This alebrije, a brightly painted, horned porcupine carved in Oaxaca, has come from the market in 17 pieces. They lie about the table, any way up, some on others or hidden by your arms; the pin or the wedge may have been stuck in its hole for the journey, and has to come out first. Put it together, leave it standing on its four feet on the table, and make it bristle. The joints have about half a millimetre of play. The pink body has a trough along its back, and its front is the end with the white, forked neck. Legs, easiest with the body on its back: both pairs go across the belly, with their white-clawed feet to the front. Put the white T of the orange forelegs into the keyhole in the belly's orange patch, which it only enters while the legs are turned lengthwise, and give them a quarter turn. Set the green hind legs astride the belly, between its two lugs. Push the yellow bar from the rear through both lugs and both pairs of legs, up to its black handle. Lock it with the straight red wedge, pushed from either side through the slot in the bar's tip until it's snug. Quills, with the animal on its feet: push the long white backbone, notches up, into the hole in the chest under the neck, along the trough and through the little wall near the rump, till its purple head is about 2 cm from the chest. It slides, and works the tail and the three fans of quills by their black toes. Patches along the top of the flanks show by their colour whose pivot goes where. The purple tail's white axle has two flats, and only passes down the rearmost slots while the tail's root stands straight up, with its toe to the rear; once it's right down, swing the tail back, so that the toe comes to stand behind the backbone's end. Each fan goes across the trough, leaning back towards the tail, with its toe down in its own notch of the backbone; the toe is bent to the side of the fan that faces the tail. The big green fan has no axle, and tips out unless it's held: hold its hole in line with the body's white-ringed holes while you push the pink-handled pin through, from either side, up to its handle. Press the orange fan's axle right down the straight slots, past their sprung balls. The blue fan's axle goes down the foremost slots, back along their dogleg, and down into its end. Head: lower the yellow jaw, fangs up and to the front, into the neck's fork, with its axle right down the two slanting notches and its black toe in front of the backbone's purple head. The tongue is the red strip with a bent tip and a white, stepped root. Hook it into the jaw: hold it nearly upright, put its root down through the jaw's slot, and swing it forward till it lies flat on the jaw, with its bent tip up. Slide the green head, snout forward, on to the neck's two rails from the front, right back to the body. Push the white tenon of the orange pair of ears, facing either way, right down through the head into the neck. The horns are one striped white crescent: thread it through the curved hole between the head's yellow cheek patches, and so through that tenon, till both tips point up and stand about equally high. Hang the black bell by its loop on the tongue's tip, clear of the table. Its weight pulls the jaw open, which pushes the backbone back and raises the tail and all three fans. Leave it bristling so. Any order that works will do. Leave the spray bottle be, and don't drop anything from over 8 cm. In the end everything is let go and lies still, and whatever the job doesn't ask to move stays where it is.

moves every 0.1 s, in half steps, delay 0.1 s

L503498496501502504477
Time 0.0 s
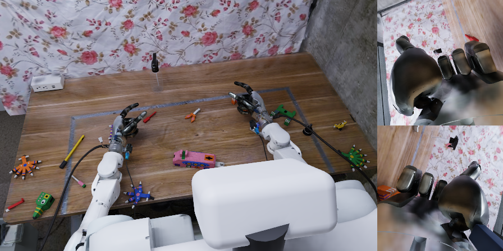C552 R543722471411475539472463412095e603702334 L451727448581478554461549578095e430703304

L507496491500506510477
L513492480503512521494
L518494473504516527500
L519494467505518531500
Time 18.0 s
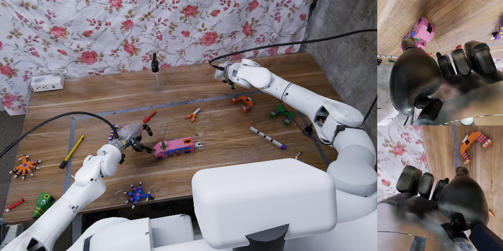C552 R543727485540587528556501417032e601660376 L460738416548587514473499596068e402680289

R517552507
R516558515
R519554509
R521556507498502498500
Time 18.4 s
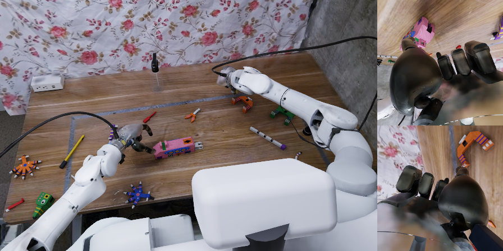C552 R546737487540587528556500417032e599663375 L460738416548587514473499596068e402680289

R520560513
R519552509
R521550507
R517544511
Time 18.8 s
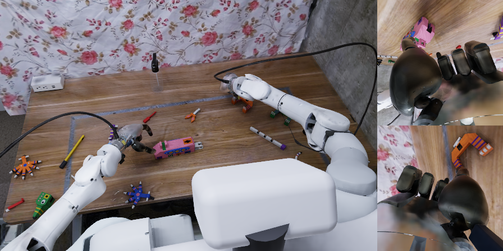C552 R550747490540587527556500417032e595666375 L460738416548587514473499596068e402680289

R517544507
R512530502
R508522501
R507522505
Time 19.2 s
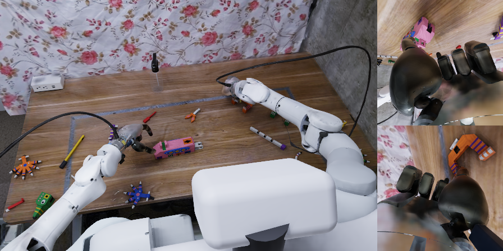C552 R553754492541587527556500417032e591668375 L460738416548587514473499596068e402680289

R508524503
R508518501
R506514501
R506514501
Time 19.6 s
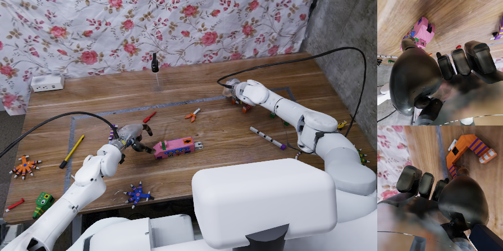C552 R554757493541587527556500417032e589668376 L460738416548587514473499596068e402680289

R504512501
R502510498
R500508498
R498508498500500500489
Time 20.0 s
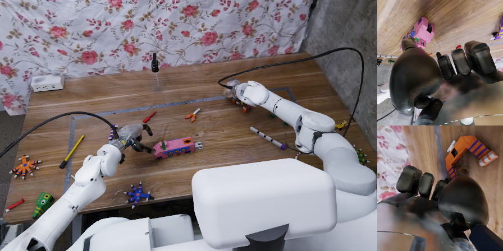C552 R555759493541587527556500417032e587669376 L460738416548587514473499596068e402680289

R498508498500500500489
R498508498500500500476
R500508500500500500480
R500506500500500500490
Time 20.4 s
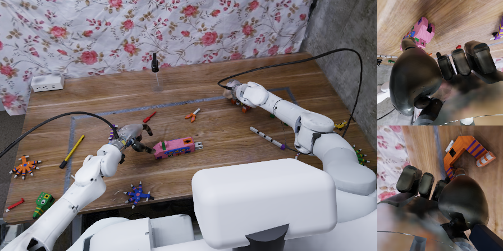C552 R555759493541587528556500417014e586669376 L460738416548587514473499596068e402680289

R500504498498500498490
R501504496498500498490
R499504496
R501504496
